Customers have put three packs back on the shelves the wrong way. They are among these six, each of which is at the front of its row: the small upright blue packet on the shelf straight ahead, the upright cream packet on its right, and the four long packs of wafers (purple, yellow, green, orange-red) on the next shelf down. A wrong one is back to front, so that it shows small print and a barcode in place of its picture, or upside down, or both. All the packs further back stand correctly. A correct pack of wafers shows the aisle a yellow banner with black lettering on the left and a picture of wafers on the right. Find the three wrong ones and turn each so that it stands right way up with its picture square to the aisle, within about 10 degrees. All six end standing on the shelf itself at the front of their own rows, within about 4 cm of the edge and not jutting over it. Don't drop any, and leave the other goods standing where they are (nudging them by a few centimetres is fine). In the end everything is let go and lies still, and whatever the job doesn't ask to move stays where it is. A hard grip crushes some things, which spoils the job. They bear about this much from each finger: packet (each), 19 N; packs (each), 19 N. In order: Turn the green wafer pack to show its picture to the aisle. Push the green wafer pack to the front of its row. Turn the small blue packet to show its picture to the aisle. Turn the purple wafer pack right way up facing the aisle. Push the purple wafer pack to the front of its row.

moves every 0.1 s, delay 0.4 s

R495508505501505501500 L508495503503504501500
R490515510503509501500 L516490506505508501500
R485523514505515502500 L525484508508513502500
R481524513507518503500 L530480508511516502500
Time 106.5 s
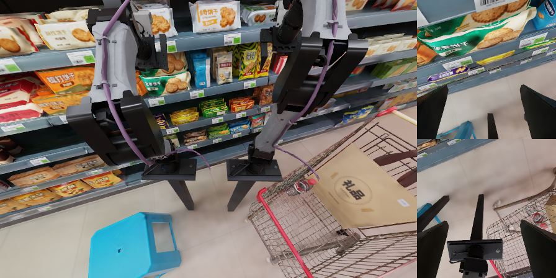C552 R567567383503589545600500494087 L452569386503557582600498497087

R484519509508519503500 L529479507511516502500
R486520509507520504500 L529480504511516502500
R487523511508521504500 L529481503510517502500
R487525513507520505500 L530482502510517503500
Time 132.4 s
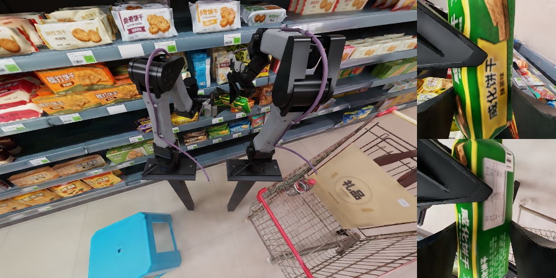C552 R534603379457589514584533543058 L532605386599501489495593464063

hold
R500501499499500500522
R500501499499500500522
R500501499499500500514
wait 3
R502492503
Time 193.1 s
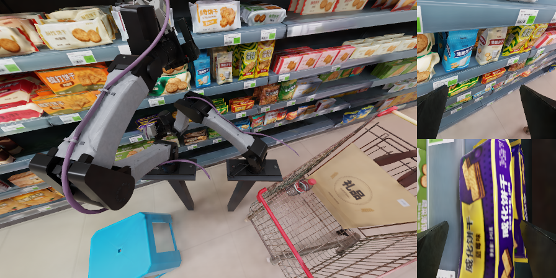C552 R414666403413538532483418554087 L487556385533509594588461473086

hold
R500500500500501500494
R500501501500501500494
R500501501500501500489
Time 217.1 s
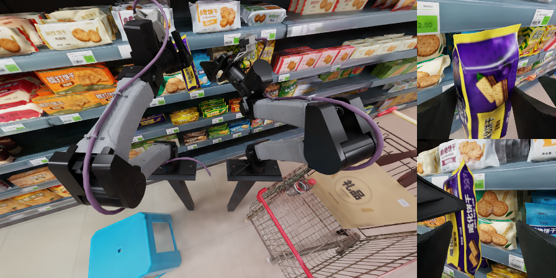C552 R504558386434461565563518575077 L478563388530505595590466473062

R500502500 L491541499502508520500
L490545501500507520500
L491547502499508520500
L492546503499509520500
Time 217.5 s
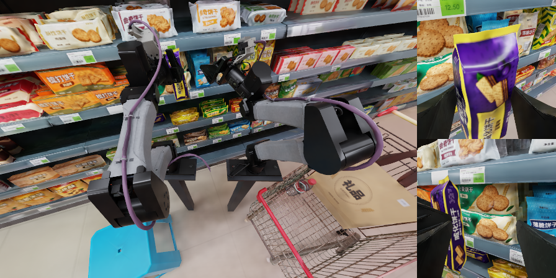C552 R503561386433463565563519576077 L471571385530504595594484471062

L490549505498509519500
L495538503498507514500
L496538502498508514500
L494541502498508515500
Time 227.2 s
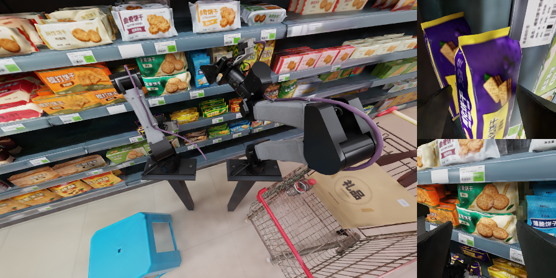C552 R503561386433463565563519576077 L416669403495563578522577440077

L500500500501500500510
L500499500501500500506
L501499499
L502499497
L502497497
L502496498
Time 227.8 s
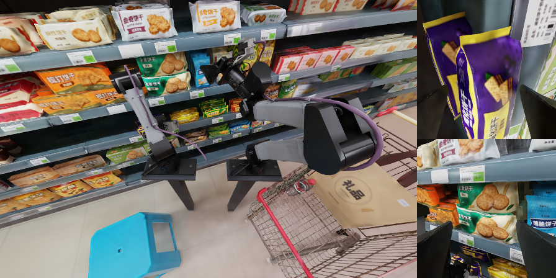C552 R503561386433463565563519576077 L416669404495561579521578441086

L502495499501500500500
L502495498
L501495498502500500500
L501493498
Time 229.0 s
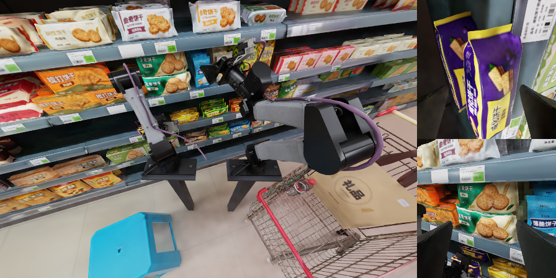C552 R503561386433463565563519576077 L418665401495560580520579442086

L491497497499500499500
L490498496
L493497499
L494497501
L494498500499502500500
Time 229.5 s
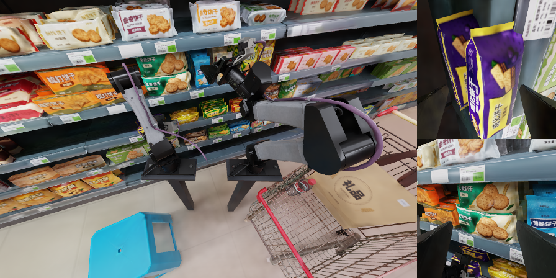C552 R503561386433463565563519576077 L417665400494561579521578442086

L491497500
L489495502500501500500
L491495504
L494495506
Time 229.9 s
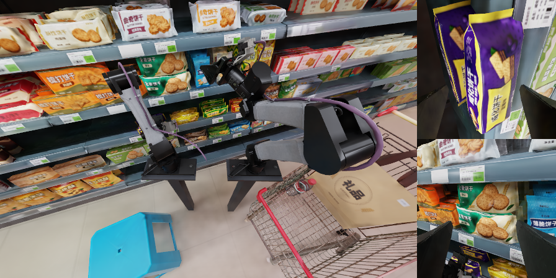C552 R503561386433463565563519576077 L415665398495562578522577440086

L496496507
L496498506
L496498506
L496498506
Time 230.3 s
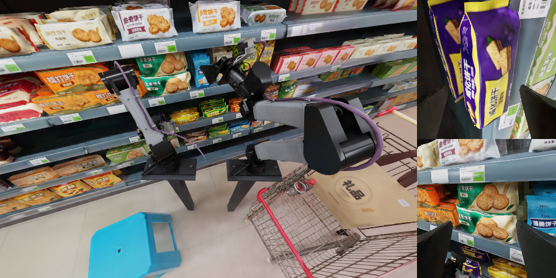C552 R503561386433463565563519576077 L414664397496563578522576439086

L497498504
L498499502
hold
hold
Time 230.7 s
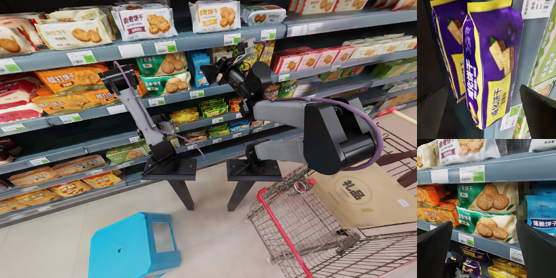C552 R503561386433463565563519576077 L413663398496562578521577440086

hold
hold
hold
L499500502
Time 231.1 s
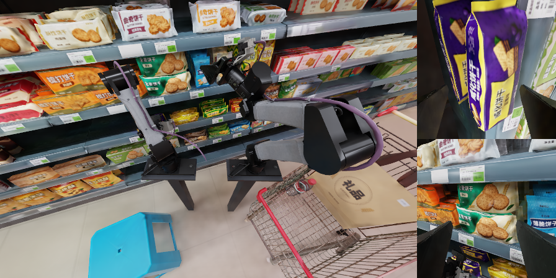C552 R503561386433463565563519576077 L413663398496562578521577440086

L499500504500500501500
L497500510
L497501513
L496501512
L498502511
L498502511
L498502512
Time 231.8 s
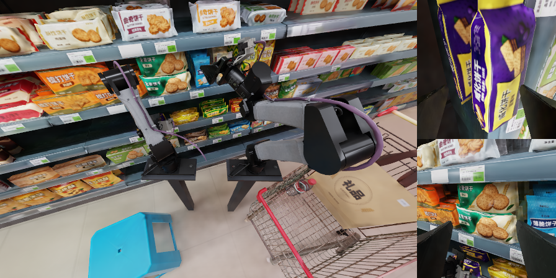C552 R503561386433463565563519576077 L411663401496561579521578441086

L499503509
L500505508
L500506508
L500506507
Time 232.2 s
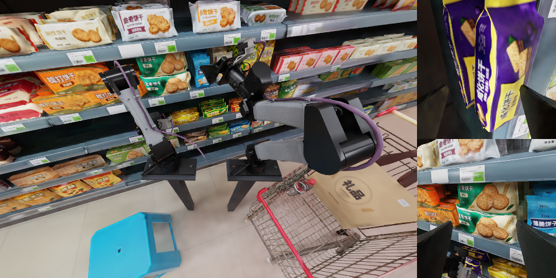C552 R503561386433463565563519576077 L410662404496561579520578441086

L501507504
L502508501498498498500
L503509500498498498500
L503508500
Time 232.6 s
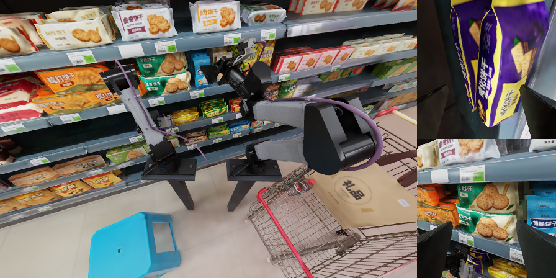C552 R503561386433463565563519576077 L409661407495561579519579441086

L503508500
L502507499
L502507499
L502505499
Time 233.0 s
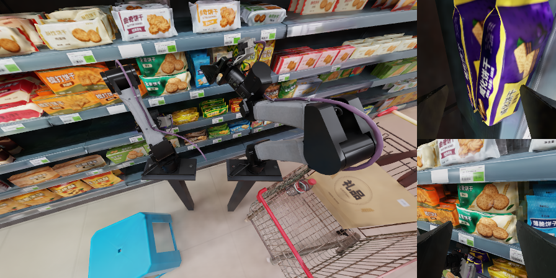C552 R503561386433463565563519576077 L409661407495561579520578441086

L501502499
hold
hold
L504500493
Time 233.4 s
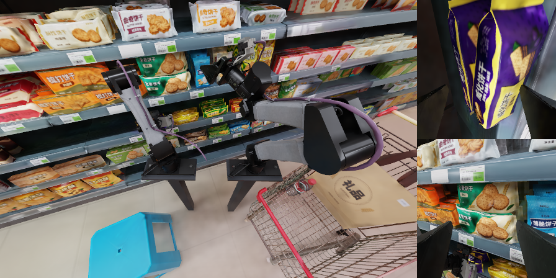C552 R503561386433463565563519576077 L409663407495562578521577440086

L507501486500501500500
L521503489
L531504495
L527503499
L523504498497499498500
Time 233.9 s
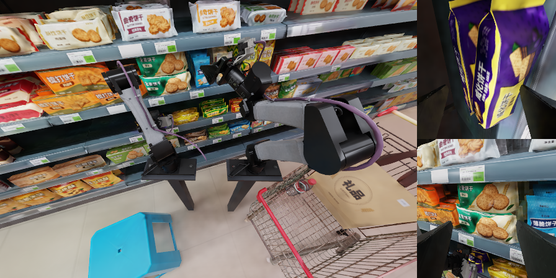C552 R503561386433463565563519576077 L409663407494561579520578441086

L518504496497497499500
L517503496498497499500
L513503497498497499500
L509504497497497499500
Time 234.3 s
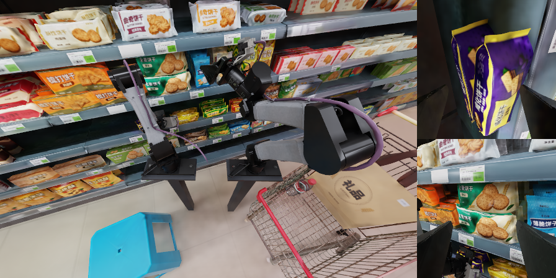C552 R503561386433463565563519576077 L418663408497561579519578441086

L506504496497497499500
L502504498498498500500
L498503500
L497503502
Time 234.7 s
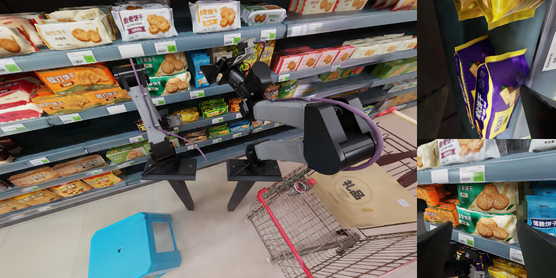C552 R503561386433463565563519576077 L423663410497561579519578441086

L497502504
L497502504
L497502504
L497501504
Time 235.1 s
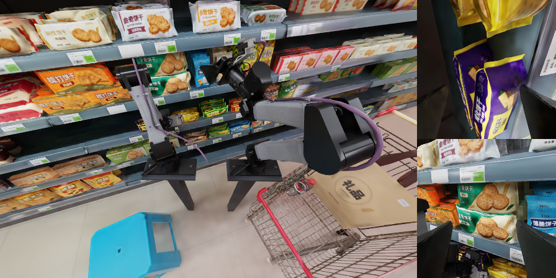C552 R503561386433463565563519576077 L424663411496561579520578441086

L498502502
L498502501
L499502500
hold
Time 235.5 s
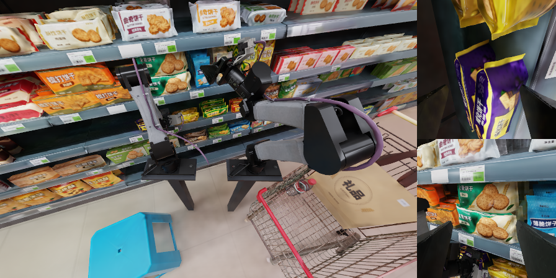C552 R503561386433463565563519576077 L423663412496561579520578440086

hold
L502497487
L506492474
L510487462
L511477460
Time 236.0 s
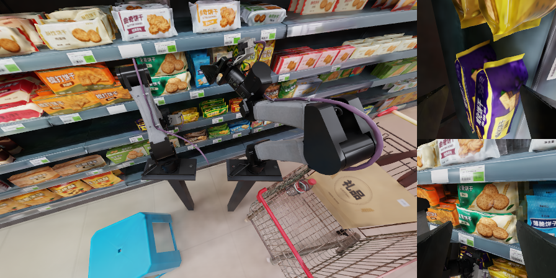C552 R503561386433463565563519576077 L423663412496562579520577440086

L508471466503500502500
L505476475503500502500
L509472468503501502500
L513464456504501502500
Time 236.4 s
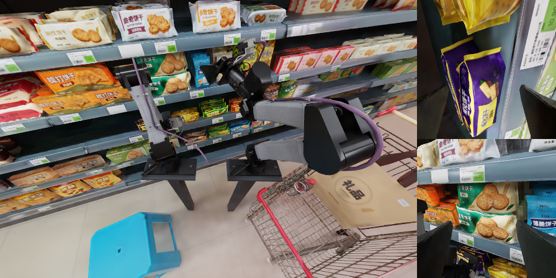C552 R503561386433463565563519576077 L427663402497565576522575437086

L511470466504502502500
L507482484503503502500
L504495494501503501500
L504497494
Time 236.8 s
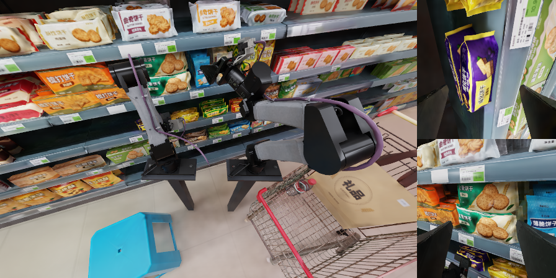C552 R503561386433463565563519576077 L429655391494564577523576439086

L503496494
L503496494
L502496497
L502496500
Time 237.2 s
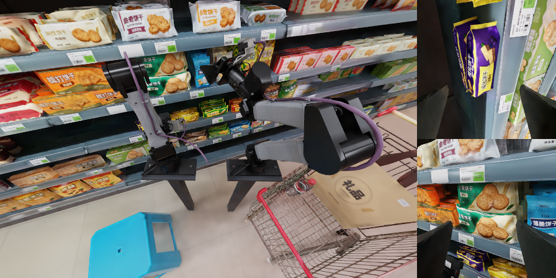C552 R503561386433463565563519576077 L430651388494562578522577440086

L501498500
hold
hold
hold
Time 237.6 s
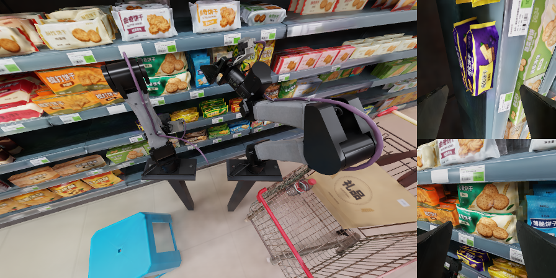C552 R503561386433463565563519576077 L431651387495562578520578440086

hold
hold
hold
hold
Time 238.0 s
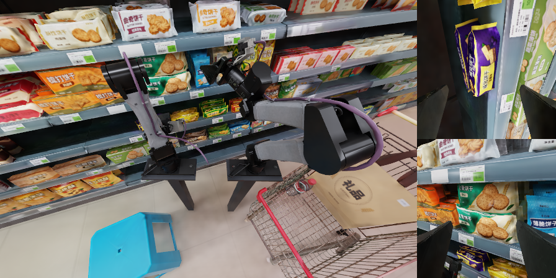C552 R503561386433463565563519576077 L431650387496561579520578440086

hold
hold
hold
hold
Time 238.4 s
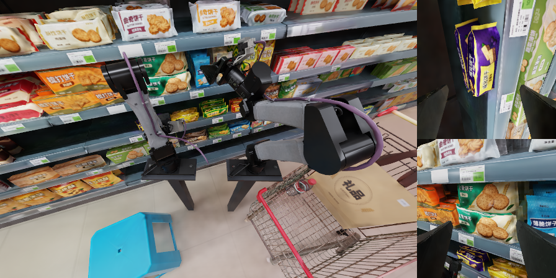C552 R503561386433463565563519576077 L431650387496561579520578440086

hold
hold
hold
hold
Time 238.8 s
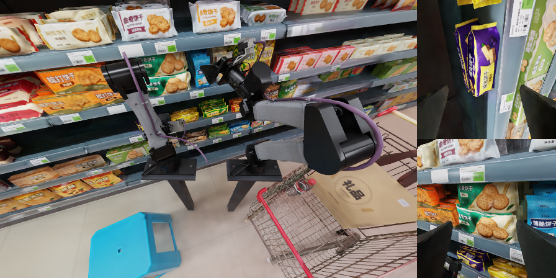C552 R503561386433463565563519576077 L431650387496561579520578440086

done
